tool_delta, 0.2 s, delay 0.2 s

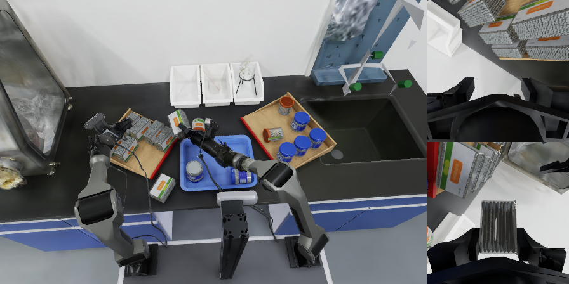R -126 853 632, -73 11 68, -38 -88 -27, 46. L -386 825 623, -8 57 82, -80 45 -40, 72. Camera 1032, -1 83 55, 100 1 0

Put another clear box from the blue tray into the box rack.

R486542517482495534483 L515434483529520482501
